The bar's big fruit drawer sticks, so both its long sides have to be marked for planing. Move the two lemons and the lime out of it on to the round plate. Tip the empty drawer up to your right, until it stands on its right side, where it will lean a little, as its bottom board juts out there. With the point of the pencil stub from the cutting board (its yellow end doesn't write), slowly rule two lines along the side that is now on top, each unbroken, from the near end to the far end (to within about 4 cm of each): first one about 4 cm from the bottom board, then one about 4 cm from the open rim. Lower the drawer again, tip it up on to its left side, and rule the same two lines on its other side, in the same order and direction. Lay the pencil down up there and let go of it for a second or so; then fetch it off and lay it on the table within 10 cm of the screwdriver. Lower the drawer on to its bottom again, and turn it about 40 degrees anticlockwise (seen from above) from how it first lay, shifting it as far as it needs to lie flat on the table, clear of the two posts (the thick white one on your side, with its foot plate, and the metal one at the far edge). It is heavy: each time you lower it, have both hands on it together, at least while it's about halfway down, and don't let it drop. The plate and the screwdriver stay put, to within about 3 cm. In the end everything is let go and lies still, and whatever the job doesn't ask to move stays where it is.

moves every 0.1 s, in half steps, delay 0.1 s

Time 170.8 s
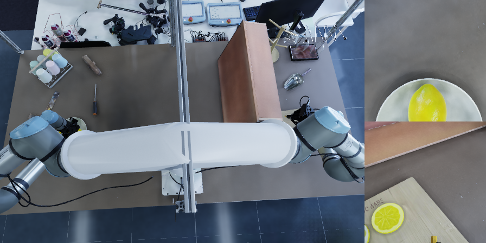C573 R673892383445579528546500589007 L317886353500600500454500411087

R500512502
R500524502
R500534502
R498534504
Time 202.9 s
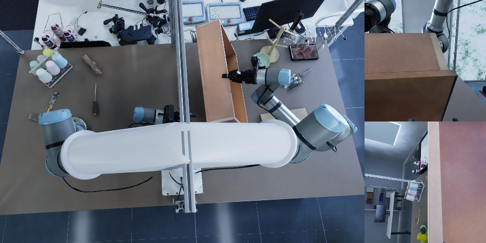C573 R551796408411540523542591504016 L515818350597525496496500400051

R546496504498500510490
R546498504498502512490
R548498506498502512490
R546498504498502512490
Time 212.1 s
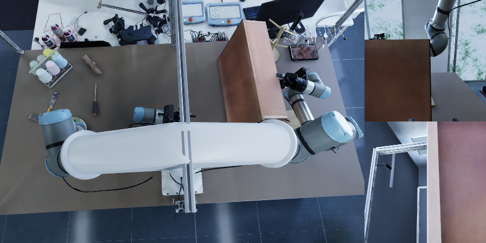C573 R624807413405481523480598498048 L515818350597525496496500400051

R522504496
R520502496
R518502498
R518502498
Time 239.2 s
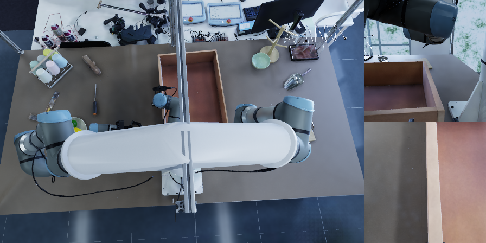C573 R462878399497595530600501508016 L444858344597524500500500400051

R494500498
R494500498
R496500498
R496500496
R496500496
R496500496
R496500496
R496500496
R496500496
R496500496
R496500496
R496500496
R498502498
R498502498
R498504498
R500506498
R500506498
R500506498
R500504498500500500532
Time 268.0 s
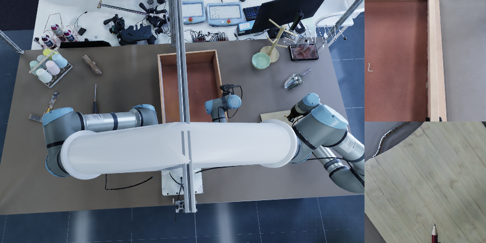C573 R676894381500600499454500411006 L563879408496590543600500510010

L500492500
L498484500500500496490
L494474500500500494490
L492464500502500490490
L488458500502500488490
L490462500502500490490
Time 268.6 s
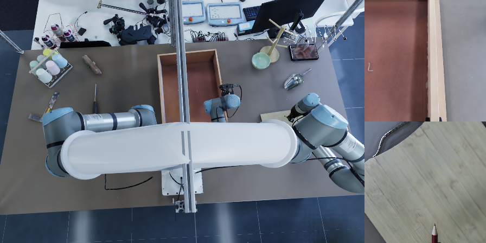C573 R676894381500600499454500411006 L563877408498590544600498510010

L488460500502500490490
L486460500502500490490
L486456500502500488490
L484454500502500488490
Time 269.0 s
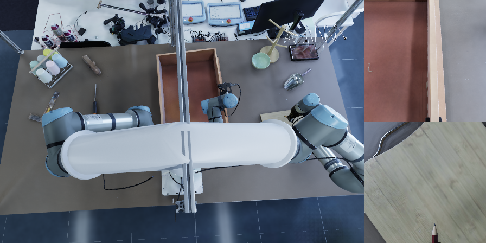C573 R676894381500600499454500411006 L561872408502590544599493509010

L482452500500500488490
L482452500500500486490
L482454500500500488490
L482456500502500488490
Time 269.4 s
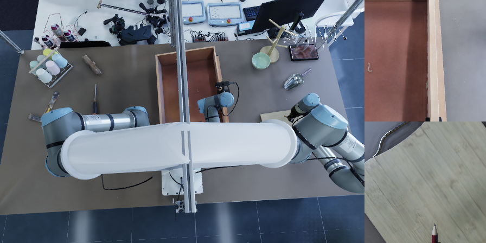C573 R676894381500600499454500411006 L559867408506589544599488509010

L480456500502500488490
L480454500502500488490
L478454500502500486490
L478454500502500486490
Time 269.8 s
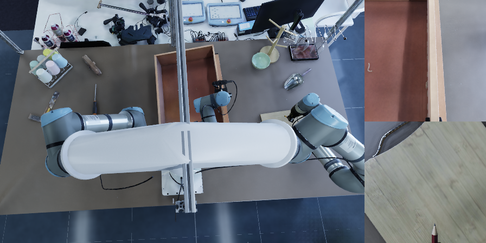C573 R676894381500600499454500411006 L557862407511589545598483509010

L476454500502500486490
L478456500502498488490
L476456500502498488490
L476458500500498488490
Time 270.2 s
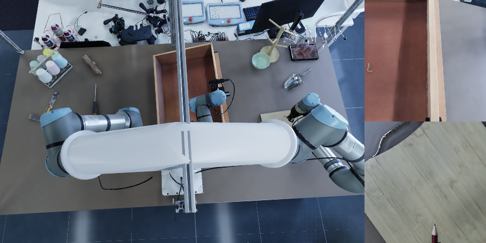C573 R676894381500600499454500411006 L554857407516588545597478509010

L474458500500500488490
L474458498500500486490
L474456498502500486490
L472456498502500486490
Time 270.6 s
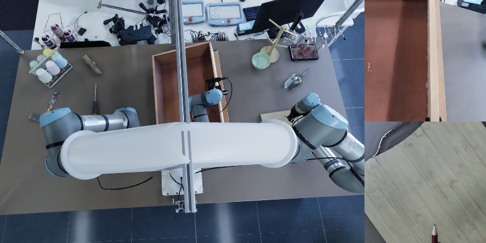C573 R676894381500600499454500411006 L551852407521587546596473509010

L474460500502500488490
L474460500502500488490
L472462500502500488490
L472460500502500488490
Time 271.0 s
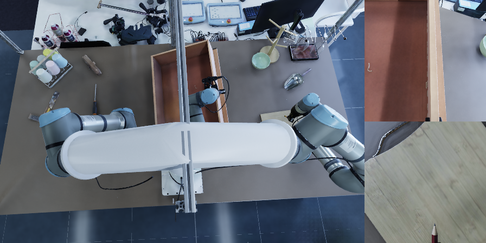C573 R676894381500600499454500411006 L548847407525585546594467509010

L470460498502500486490
L470460498502500486490
L468460498500498486490
L470464500500498488490
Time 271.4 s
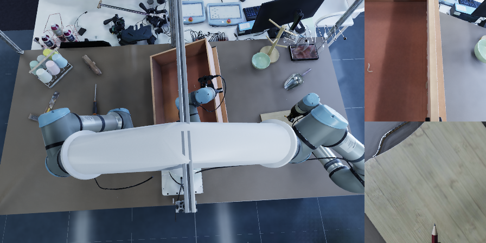C573 R676894381500600499454500411006 L545842406530583547592462508010

L470464500500498488490
L470464500502500488490
L468464500502500488490
L466464498502500488490
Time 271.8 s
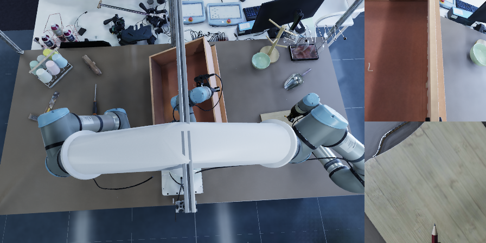C573 R676894381500600499454500411006 L541838406534581547590458509011

L466464498502500486490
L466464498502500486490
L468466498502500488490
L466466498500500488490
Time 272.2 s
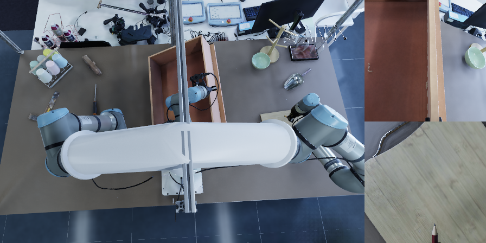C573 R676894381500600499454500411006 L537834405538579548588453508011

L466468498500500488490
L464468498500500488490
L464468498502500486490
L462468498502500486490
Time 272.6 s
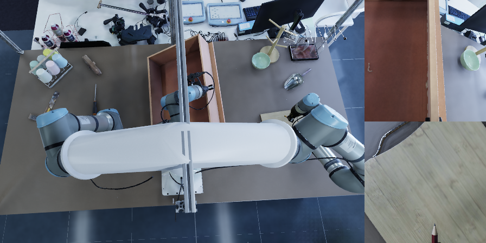C573 R676894381500600499454500411006 L533830405542577548585448508010

L462468498502498486490
L464470498502498488490
L464470498500498488490
L462472498500500488490
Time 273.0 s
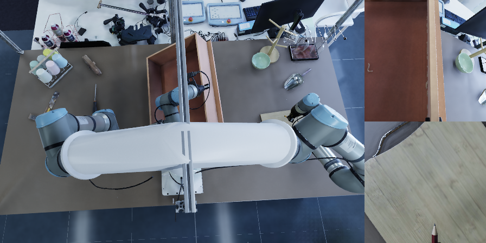C573 R676894381500600499454500411006 L529826405547574548582443508011

L462472498500500488490
L460472498502500488490
L460472498502500488490
L458472498502500486490
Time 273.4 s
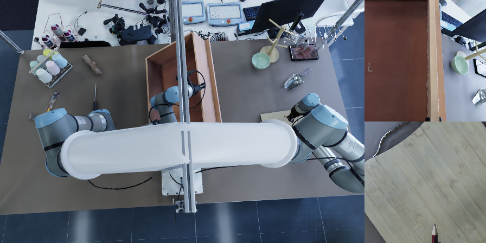C573 R676894381500600499454500411006 L524822404550571549579439507011

L462474498502500488490
L460474498500500488490
L460476498500500488490
L458476498500500488490
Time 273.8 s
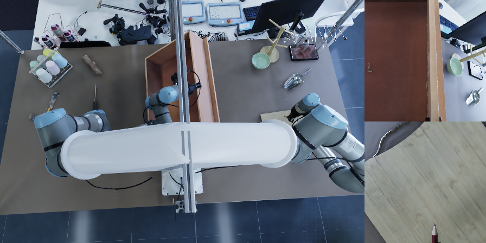C573 R676894381500600499454500411006 L520819404554568549576435507011

L458476498500500486490
L456476498502500486490
L456476498502498486490
L458478498502498488490
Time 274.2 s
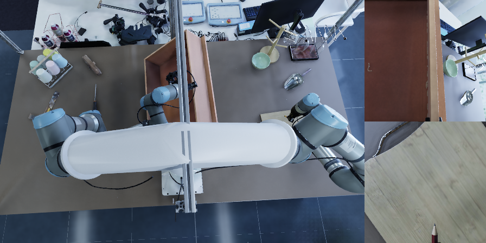C573 R676894381500600499454500411006 L515816403558565549572431507010

L458478498502498488490
L458480498500500488490
L456480498500500488490
L456480498500500488490
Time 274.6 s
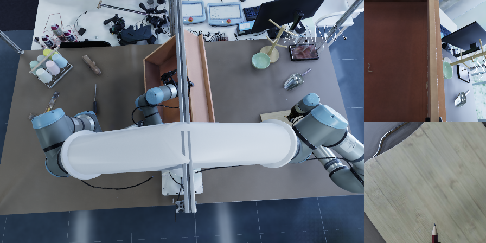C573 R676894381500600499454500411006 L510813403561562550568427506010

L454480498500500488490
L454480498502500488490
L456482498502500488490
L456482498502500488490
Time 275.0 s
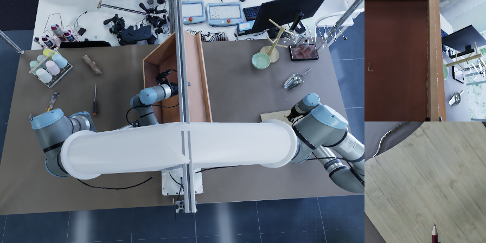C573 R676894381500600499454500411006 L504810402565558550564423506010

L456484498502500488490
L456484498500498488490
L454484498500498486490
L454484498500498486490
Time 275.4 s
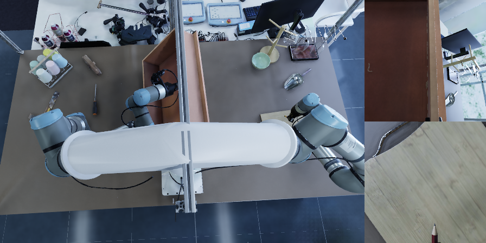C573 R676894381500600499454500411006 L499808402567554550560420506010

L452486498502500486490
L456486498502500488490
L454488498502500488490
L454488498502500488490
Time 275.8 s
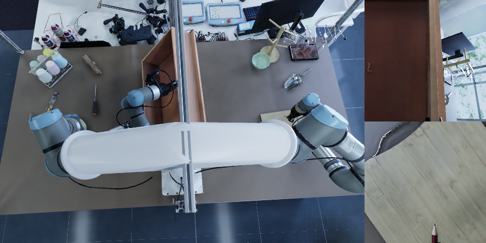C573 R676894381500600499454500411006 L494806401570550551556417505010

L452488498500500488490
L452488498500500488490
L452490498500500488490
L452490498500500488490
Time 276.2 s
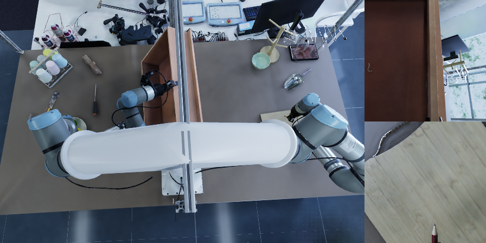C573 R676894381500600499454500411006 L488805401573546551551414505010

L454490498502498488490
L454492498502498488490
L452492498502498488490
L452492498502500486490
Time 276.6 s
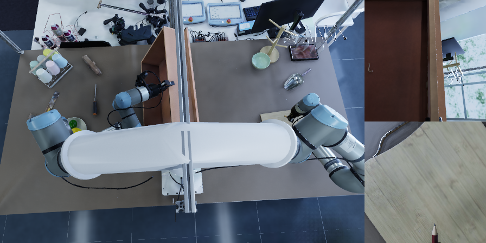C573 R676894381500600499454500411006 L483803400575542551547412504010

L450494498500500486490
L450494498500500486490
L450494498500500486490
L454496498500500488490
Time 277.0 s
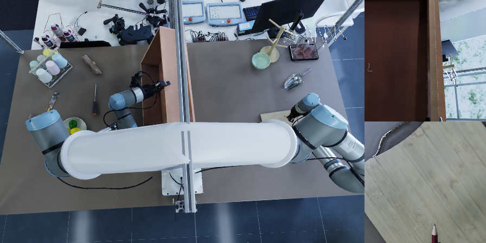C573 R676894381500600499454500411006 L477802400577538551542409504010

L454496498502500488490
L454498498502500488490
L452498498502500488490
L450498498502500488490
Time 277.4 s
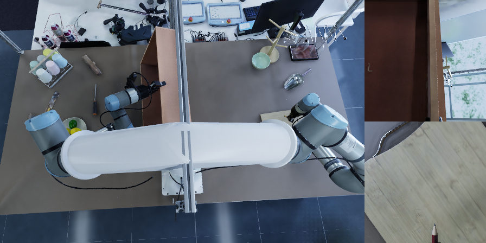C573 R676894381500600499454500411006 L472802399579533551537407503010

L450498498500498488490
L450500498500498486490
L452500498500498488490
L452500498500500488490
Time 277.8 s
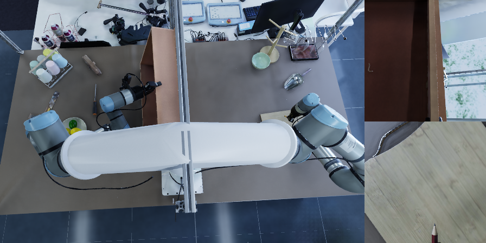C573 R676894381500600499454500411006 L466801399581529552532405503011

L452502498502500488490
L452502498502500488490
L450504498502500486490
L450504498502500486490
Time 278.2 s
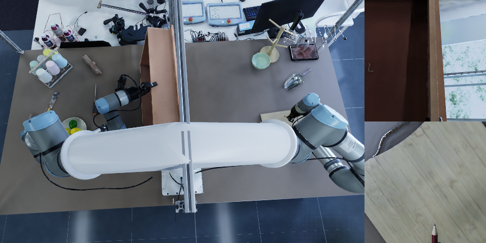C573 R676894381500600499454500411006 L460801398582525552527404503011

L450504498500500486490
L452504498500500488490
L452506498500500488490
L452506498500500488490
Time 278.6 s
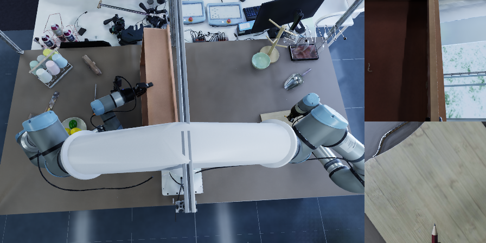C573 R676894381500600499454500411006 L454801398583520552522402502010

L452508498502498488490
L450508498502498486490
L450508498502498486490
L452508498500500488490
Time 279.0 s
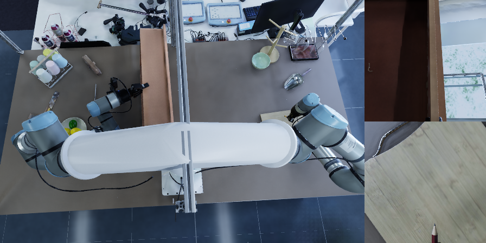C573 R676894381500600499454500411006 L449802397584515552517401501010

L456508498500500488490
L464508498500500490490
L468508498500500492490
L470506500500500492490
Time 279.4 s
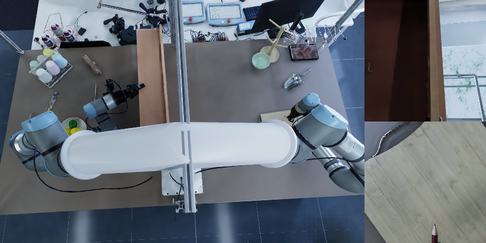C573 R676894381500600499454500411006 L443803397585510552511401501010

L470506500500500492490
L472506500500500492490
L474506500500500494490
L476506500502498494490
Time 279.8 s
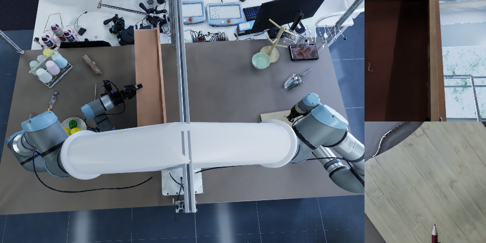C573 R676894381500600499454500411006 L440803396585508552509400501010

L478506500
L478506500502498494490
L482504500
L482504500
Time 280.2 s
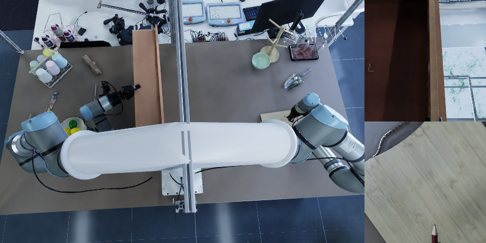C573 R676894381500600499454500411006 L437804396585506552506400500010

L484504500500500496490
L486504500
L488504502
L488504502500500496490
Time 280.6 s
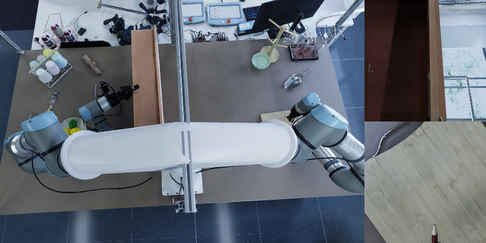C573 R676894381500600499454500411006 L436804396585504552505400500010

L490504502
L490504502
L490504502
L492504502
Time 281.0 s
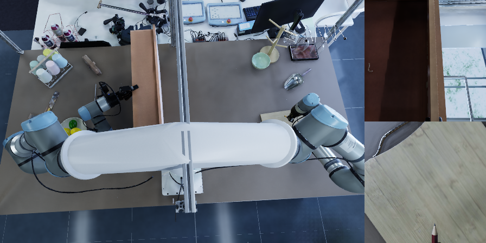C573 R676894381500600499454500411006 L435804396585503552504400500010

L490504502500500498490
L490504502
L490504502
L490504502500500496490
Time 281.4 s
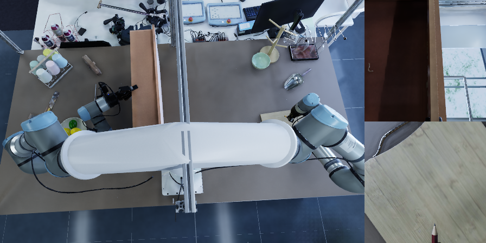C573 R676894381500600499454500411006 L434804396586503552503400500010

L490504502
L490504502
L492504502
L494504502
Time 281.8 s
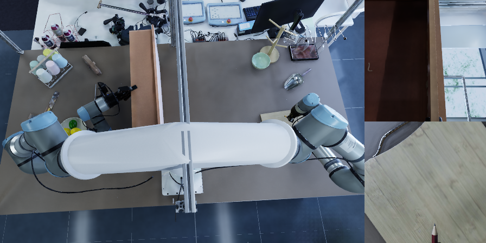C573 R676894381500600499454500411006 L433805396586502551502400500010

L496502502
L496502502
L498502502
hold
